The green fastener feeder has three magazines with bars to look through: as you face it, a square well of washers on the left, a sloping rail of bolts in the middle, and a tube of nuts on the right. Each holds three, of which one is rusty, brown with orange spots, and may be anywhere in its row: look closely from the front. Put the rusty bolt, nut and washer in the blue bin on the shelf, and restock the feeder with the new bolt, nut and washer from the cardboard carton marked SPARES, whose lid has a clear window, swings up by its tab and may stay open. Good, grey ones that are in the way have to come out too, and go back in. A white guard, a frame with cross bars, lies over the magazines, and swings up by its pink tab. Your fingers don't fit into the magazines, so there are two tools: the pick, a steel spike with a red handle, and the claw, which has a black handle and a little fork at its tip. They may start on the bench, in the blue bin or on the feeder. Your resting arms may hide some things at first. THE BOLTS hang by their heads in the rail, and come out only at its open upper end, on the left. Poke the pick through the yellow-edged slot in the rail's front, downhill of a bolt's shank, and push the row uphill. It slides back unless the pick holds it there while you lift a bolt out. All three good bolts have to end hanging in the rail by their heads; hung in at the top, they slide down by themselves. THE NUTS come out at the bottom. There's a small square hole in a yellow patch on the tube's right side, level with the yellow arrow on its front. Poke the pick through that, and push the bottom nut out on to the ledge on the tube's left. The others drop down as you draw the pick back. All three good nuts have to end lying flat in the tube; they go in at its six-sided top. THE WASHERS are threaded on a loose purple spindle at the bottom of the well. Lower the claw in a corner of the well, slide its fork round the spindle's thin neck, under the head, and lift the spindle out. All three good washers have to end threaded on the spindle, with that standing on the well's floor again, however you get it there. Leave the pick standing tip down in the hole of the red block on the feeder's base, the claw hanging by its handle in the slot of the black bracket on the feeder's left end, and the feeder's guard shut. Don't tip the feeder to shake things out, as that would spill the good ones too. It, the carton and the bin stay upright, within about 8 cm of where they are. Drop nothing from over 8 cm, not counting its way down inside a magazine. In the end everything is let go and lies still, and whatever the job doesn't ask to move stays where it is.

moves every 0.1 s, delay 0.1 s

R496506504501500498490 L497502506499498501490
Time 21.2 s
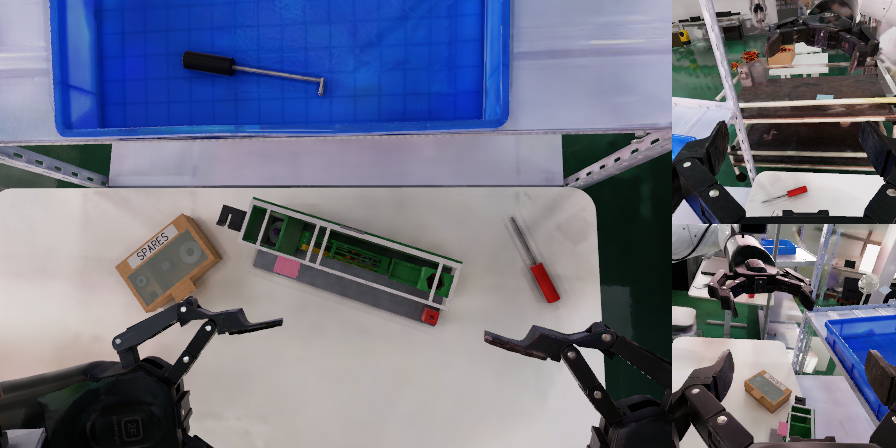C582 R511578228402510520518482597094e613582158 L491583229598507518517513402095e385585165

R491513507501500496490 L495505511498497502490
R485521511502499494481 L492508517497495503489
R482526514502499492481 L489509522496493503495
R481527515502499492481 L488509523496493503500
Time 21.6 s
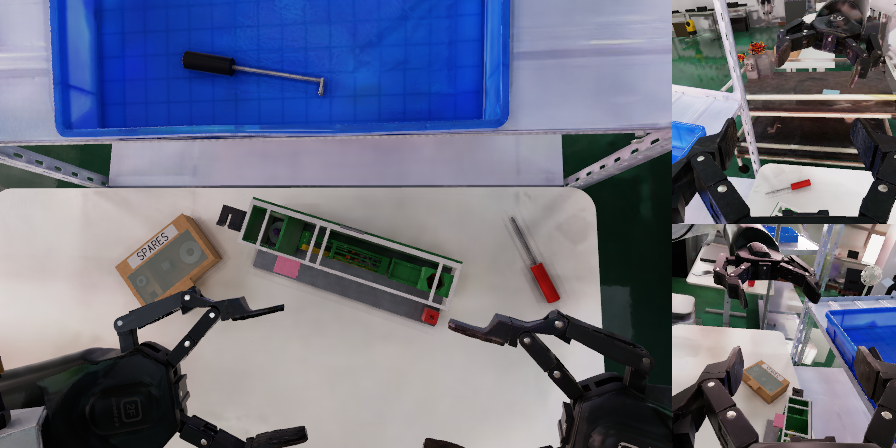C582 R507585231403516519516480597078e611582161 L489585234597510523522510403084e385584165

R481526514503499492481 L489510522496493503500
R481527514503499492481 L488510524496493504500e494489499
R481528515503499491481 L487511525496493504500e494488500
R486519510502499494481 L489506519498494503500
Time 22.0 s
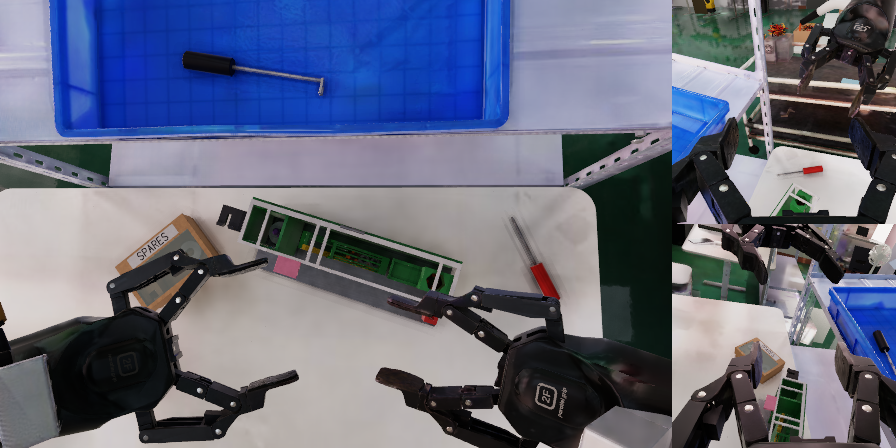C582 R499596237405527519512476596052e607583168 L485590243594516531531505405083e384581165

R486519510503499494481 L489506519498494503500
R484525512503500492481 L488510521496493503500
R481529514504499491481 L486511526496492503500
R487519510503499494481 L490507518497494503500
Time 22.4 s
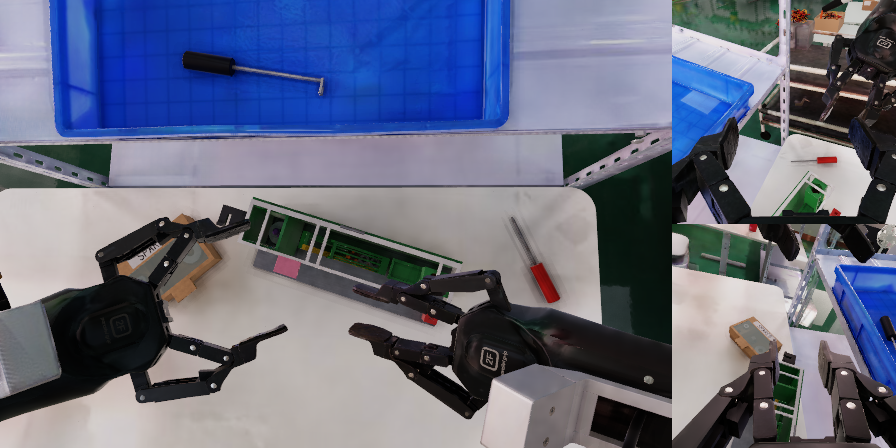C582 R493606242409536519509471595026e603583174 L481594252590522539539502408083e383579166

R487520510503500494484 L490507518497494503500
R484525511504500492487 L488509522497493503500
R480529511505499491491 L486511526496492503500
R487519509504499494500 L490506518497495502500
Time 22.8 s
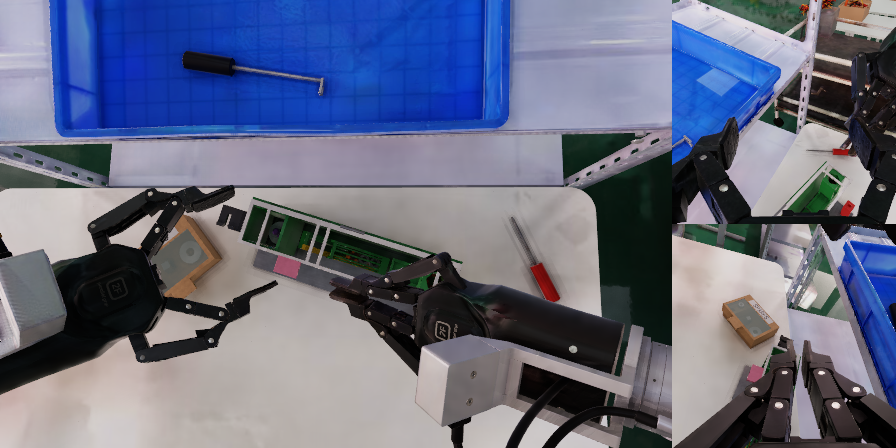C582 R487616246413544520505467594002e598584178 L477598260585528546548499412083e382577167

R487520508504499495500 L491506518498495503500
R485526511505500493500 L489509522497493503500
R482531510506499492500 L488510525497492503500
R487521507504499494500 L492506517498494502500
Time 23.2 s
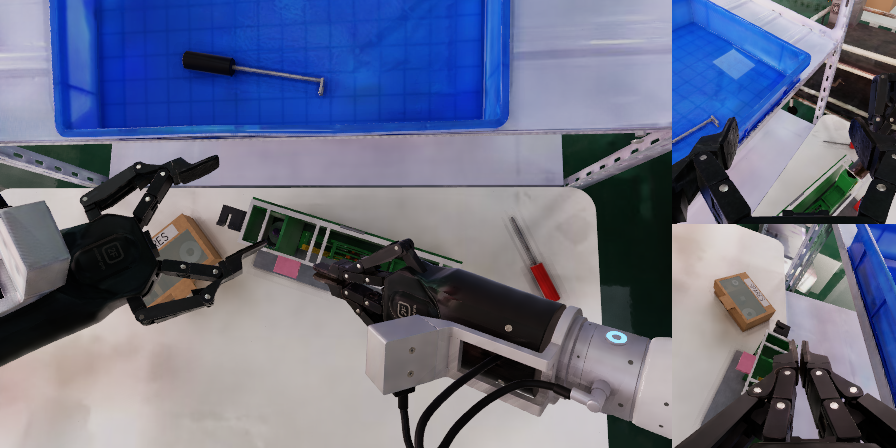C582 R482626250417551522501461592000e593585182 L472602269579533552556496417083e383576169

R488521507505500495500 L492506517498494503500
R486527509507500494500 L490509520496493503500
R483533506507499493500e486507505 L488509525497492504500
R488522504505499495500e490502505 L492504518498495502500
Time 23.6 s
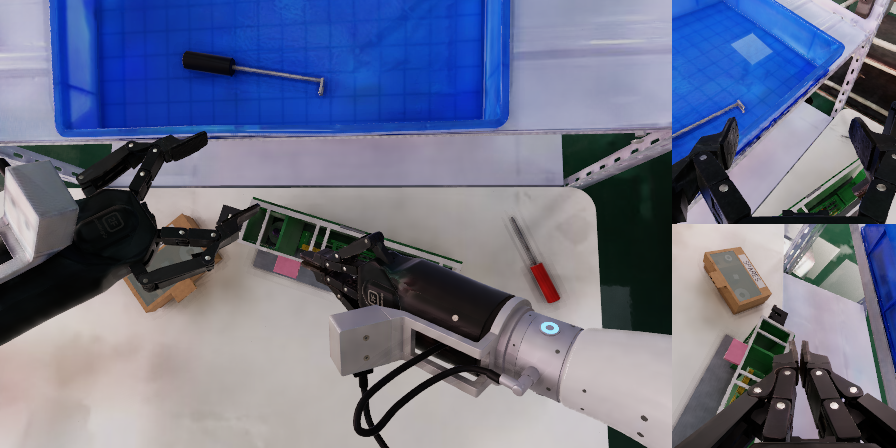C582 R476638254422557527496453588000e587588184 L468607278571540558566494425083e384574171

R490522504506498495500 L493505517498495502500
R488528506509498494500 L489509521497492503500
R486536503510498494500 L488510524497491504500
R490523501506499496500 L494504515499495502500
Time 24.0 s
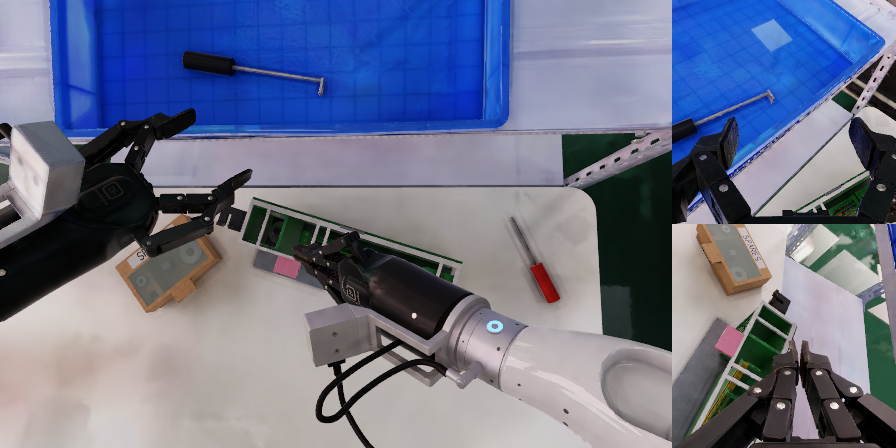C582 R472647256426560531491446583000e584591184 L464610285564545563572494431083e385573174

R492523499508498497500 L494505517499495502500
R491528499512496496500 L489510523496491503500
R493534493510496496500 L489509523497491504500
R495528491513495497500 L489507525498491505500
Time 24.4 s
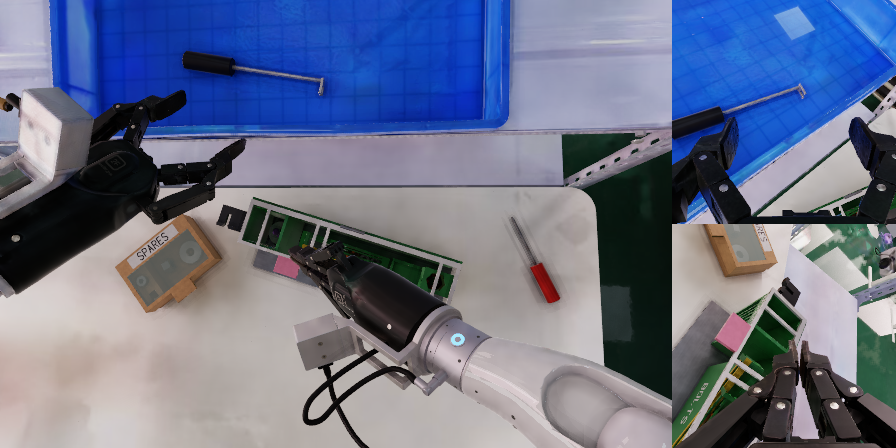C582 R469658255428560536484436575000e581598180 L460614293555550567580493440083e387571178

R499529488515493497500 L487512528497488505500
R501523488510495498500e506509486 L493507520498492503500
R505520486509496498500 L495506518499493503500
R506520481513492497500 L488512523498489504500
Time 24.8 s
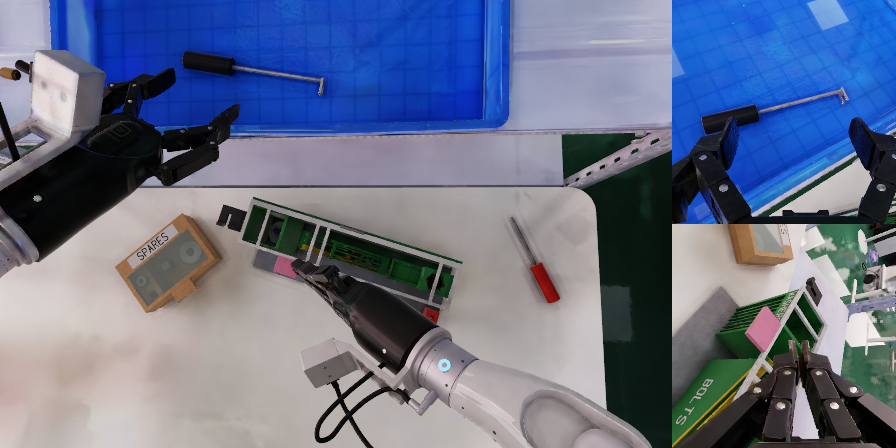C582 R468668251428556540475425561000e582604173 L455619302542555572588495452083e391570183

R507520481508494498500 L493510517499492504500
R507518488506495499500 L498507513499494503500
R504517491509493498500 L494509513499492503500
R506522490506495498500 L494510513499493504500
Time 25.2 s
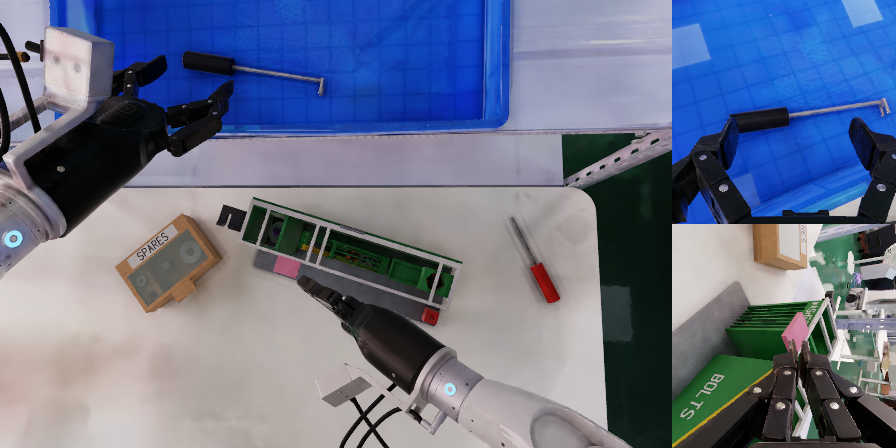C582 R470676245426553540465417544000e585605168 L450623310529559575594498465083e395570188

R504513494503498499500 L499506508499496503500
R499509498503497499500 L498506507499496502500
R497508503506495498500 L495506508499495502500
R496509502503497500500 L496507506499495502500
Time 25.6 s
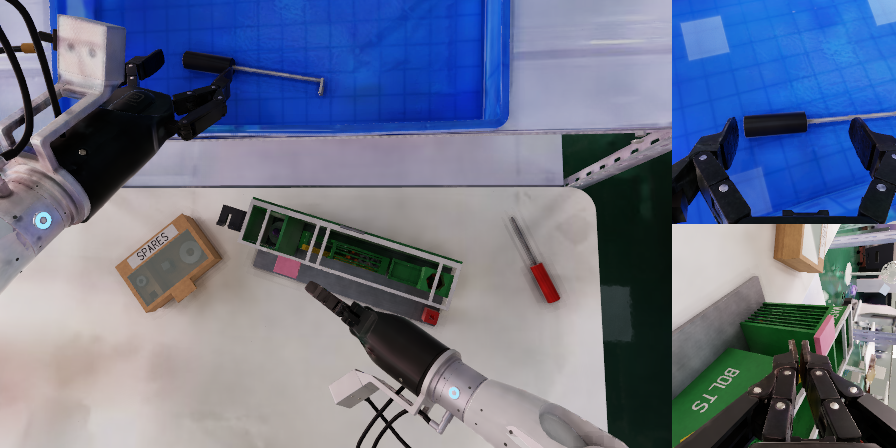C582 R471682243425553540458416534000e583608165 L448626313521561577596502473083e399570191

R496507501502497500500 L498505506500496502500
R497506501502497500500 L498505505500497502500
R498503501 L500504502
R497502501501498500500 L499505501499498501500
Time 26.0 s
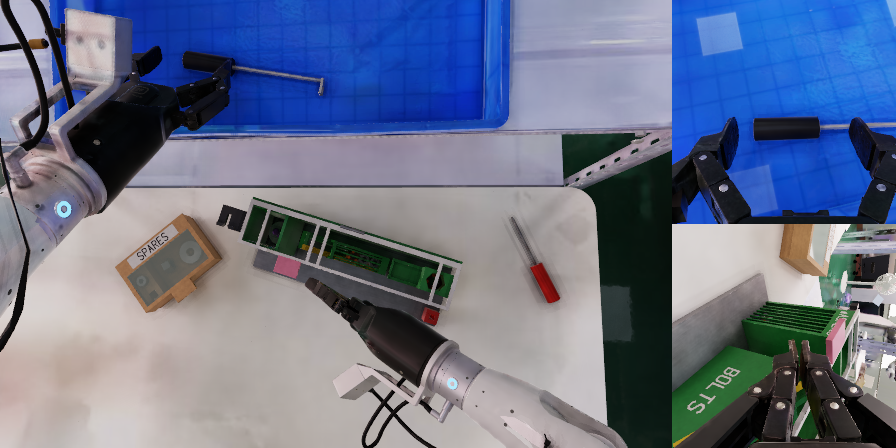C582 R471685244424552539456415528000e579611164 L447628316515561578597504478083e403571194

R496501504503497499500 L496506503499497501500
R496500506503498500500 L497506503500497501500
R496499504 L499503502
R498499501 L501503500
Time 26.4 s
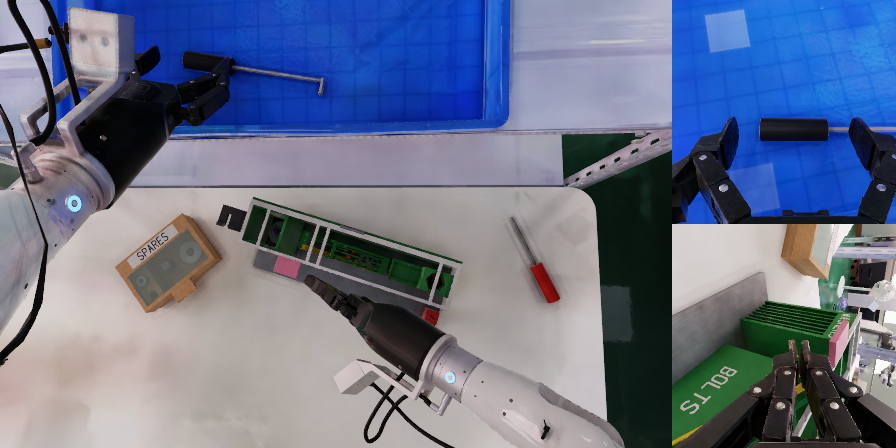C582 R470686246423552538454414523000e576611165 L445629317512561578598505482083e404572195

Re502498503 L502501500
L500501500
hold
R501500502
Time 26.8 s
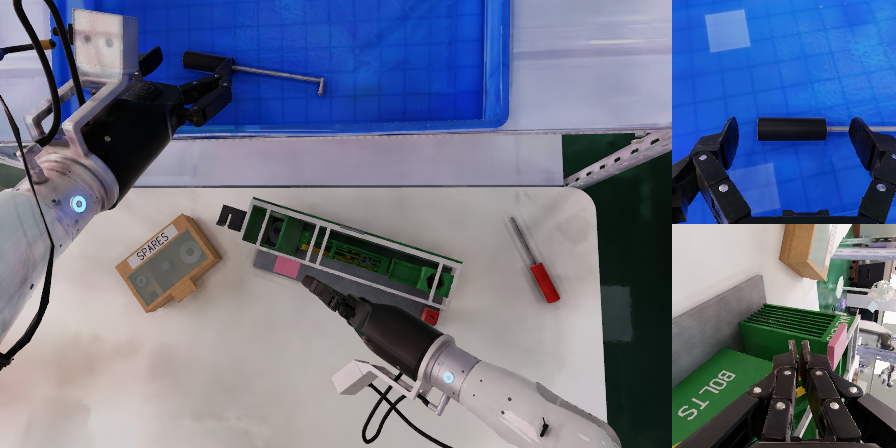C582 R469686245423551538455414524000e576611165 L446630317512561578598505482083e405572195

hold
hold
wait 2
R496500503 L500504502
R493502505 L501507505
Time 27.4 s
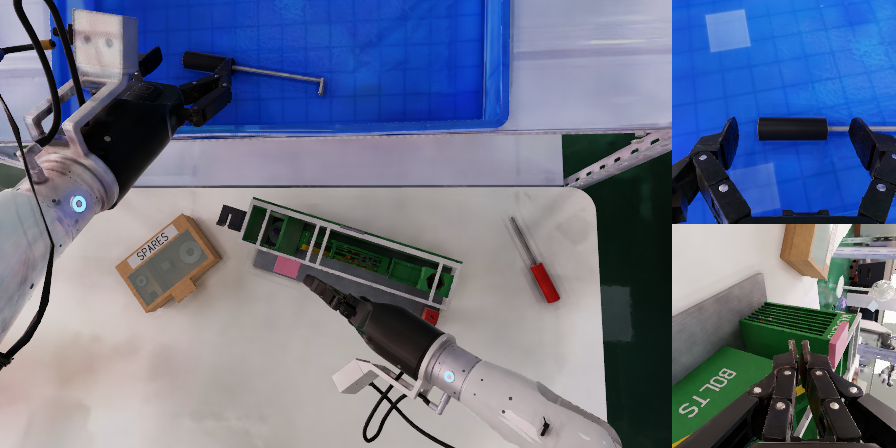C582 R469686246423552538454414524000e575611166 L445630318512561578598505482083e405572195

R487502508 L502513509499501499500
R483502509 L503516512
R485492506501500501500 L502515510499500498500
R490483502501500502500 L504514507
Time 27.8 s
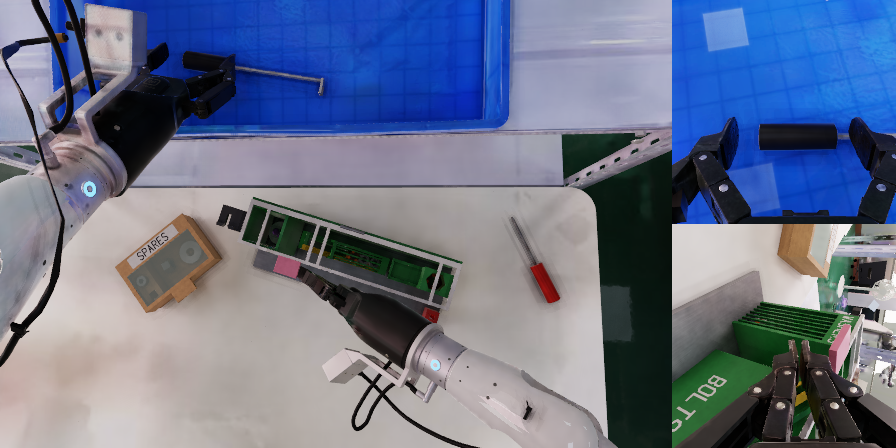C582 R465687249423551538455414524000e571611168 L446635321513562577598504481083e407573196

R497474502502499503500 L502510505
R500465504503499505500 L502506503
R500474504502500504500 L502502501
R502476508502500504500e510493504 L502501500
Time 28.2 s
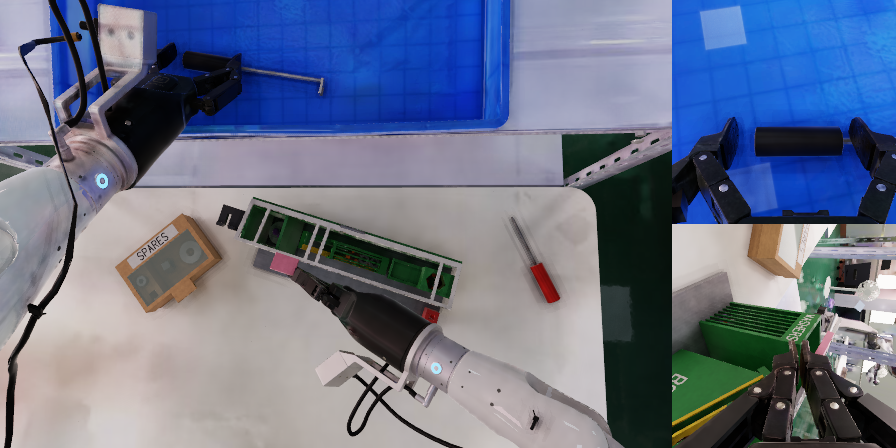C582 R463677250421546539459411521000e574610168 L446638323513562577598503481083e409574197

R503472512502500504500e510491507
R504476512501501503500
R504479515501500502500 L501500500500500499460
R506477521502500503500 L501500500500500499460
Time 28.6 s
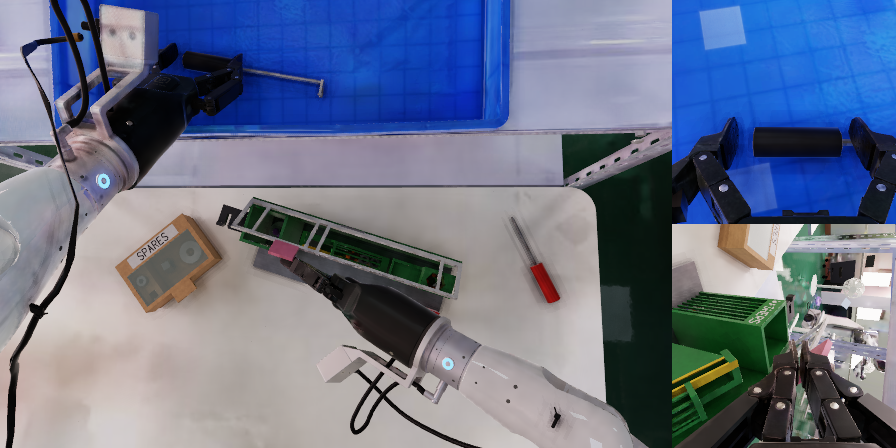C582 R464668254419542540462409519000e577607170 L446639323513562577598503481078e409575197

R506480520502501503500 L499500500500500500460
R505485521 L499500500500500500460
R506485525 L499500500500500500460
R505486523 L499500500500499500460
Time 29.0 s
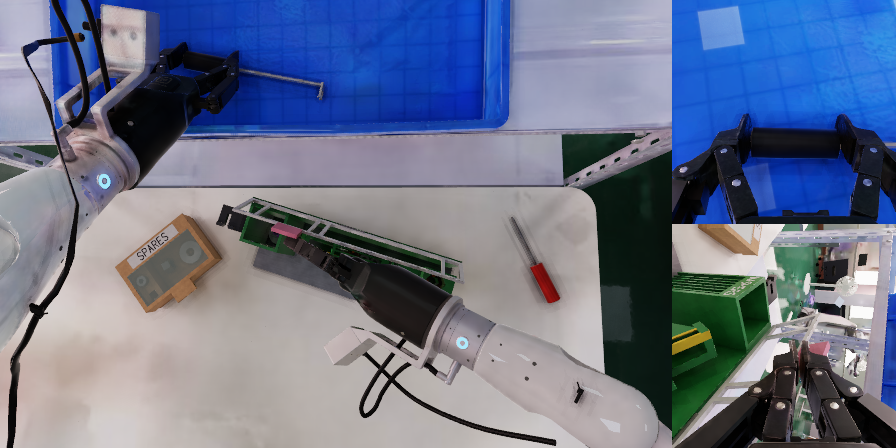C582 R468660264418540541465408518000e576604175 L447639323514562577598503480064e409575197

R503491517
R503496516
R504494516 L500494498
R501496509 L500487496
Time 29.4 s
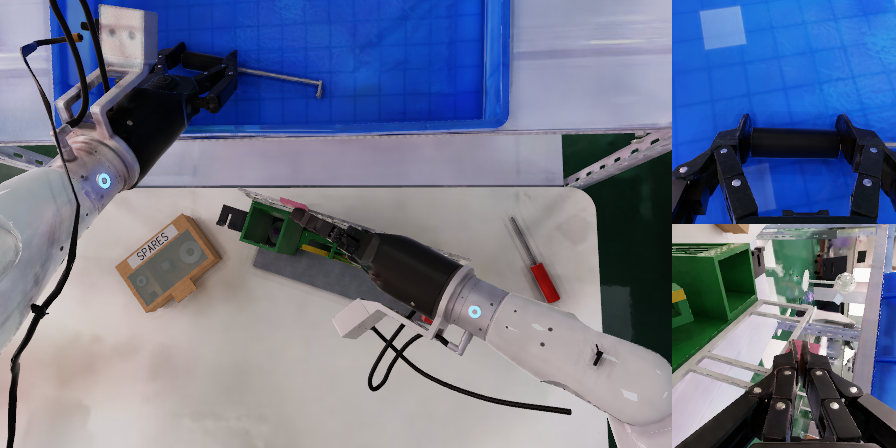C582 R470658270418540541465408518000e574601180 L447639323513562577598503481064e409575197

R499499502 L498479495
L497475495
L497482497
R502497495 L498490499
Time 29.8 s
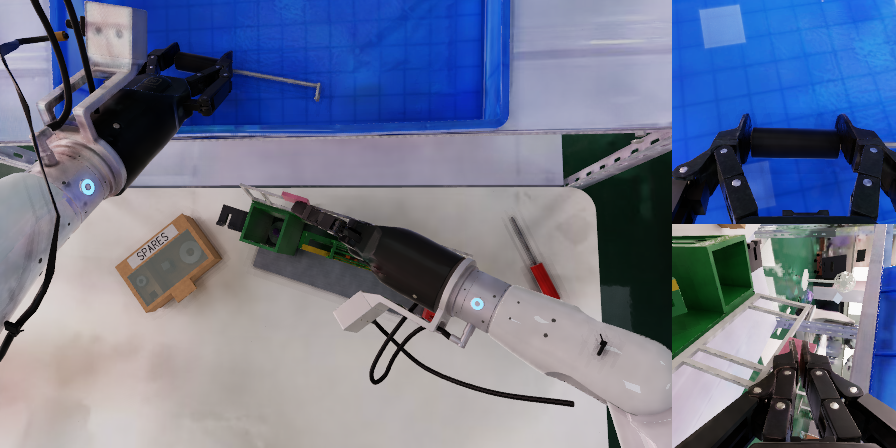C582 R470658271418539541465408518000e573601181 L446633320513563577598503481064e407572196

R503495490 L499496500
R505501490e515497496 L499496501
R506503493e512496498 L498496502
R507499496 L498497502
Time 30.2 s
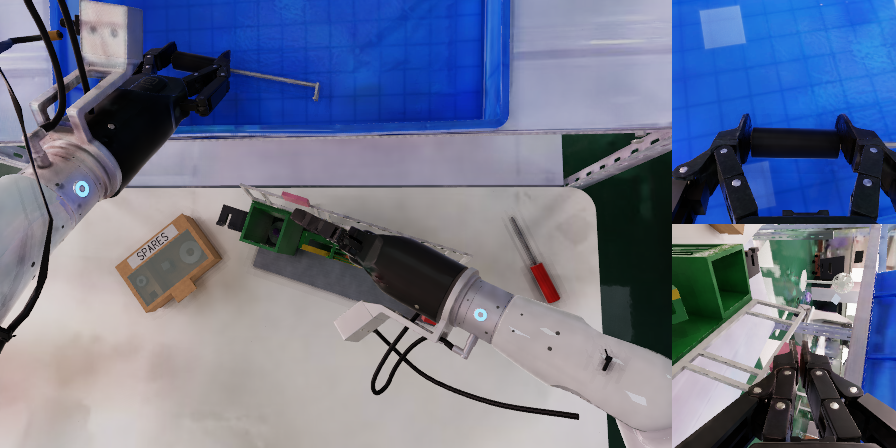C582 R470656268418539541465408518000e577600179 L446632320513563577598503481064e407572196

R506497496 L498497501
R506499494 L499497501
R506501493 L499497501
R507502494 L499497501
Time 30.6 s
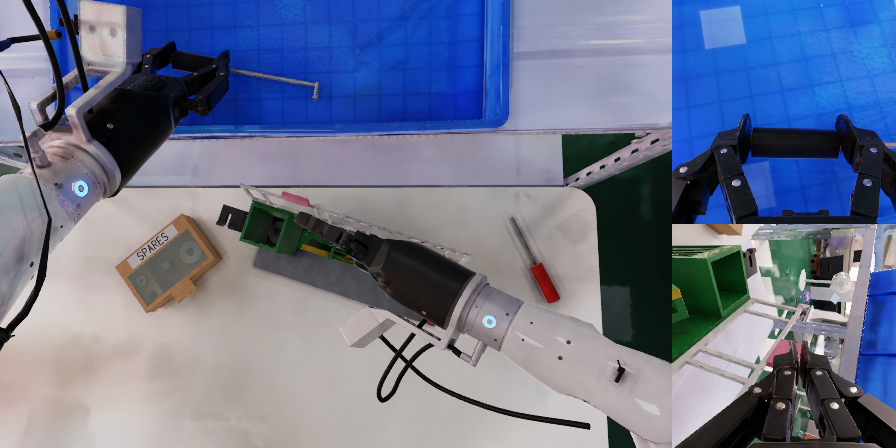C582 R472654267418539541466408518000e580600178 L446632320513563577598503481064e407572196

R505503496 L499497501
R502503497 L499497501
R501503498 L499498501
R501504498 L499498501
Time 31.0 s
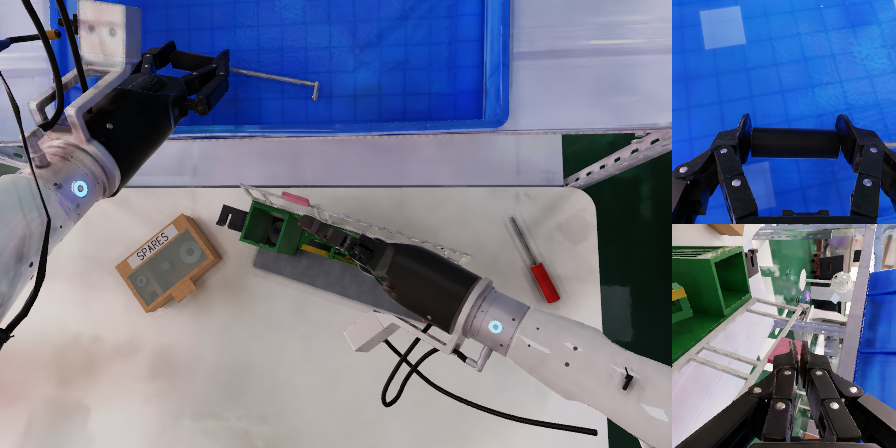C582 R473653266418539541466408518000e582599177 L446632320513562577598503481064e407572196

R501504498
R501503498
R501503498
R501503498
R501503498
R501503498
R501503498
R501502499
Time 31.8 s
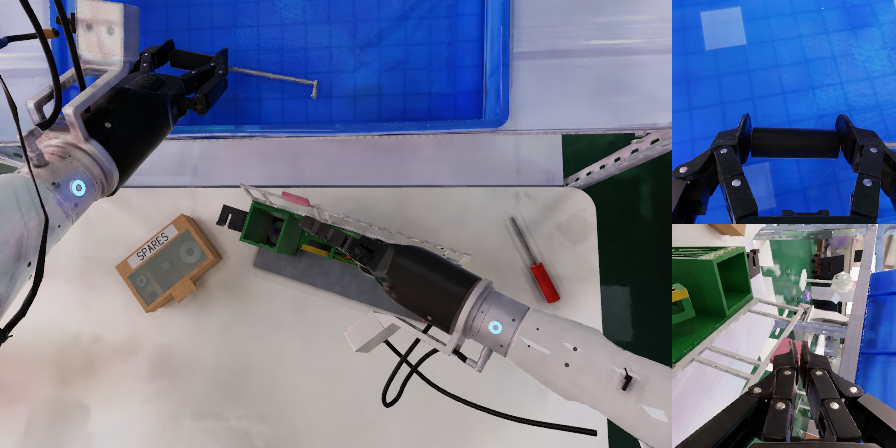C582 R474654266418539541465408518000e582599177 L446631320513562577598503481064e406572196

hold
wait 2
R502502498498500500540 L499492499499499498490
R504503496497500501540 L498484498498498497490
R506504496496501501540 L497474491496497496490
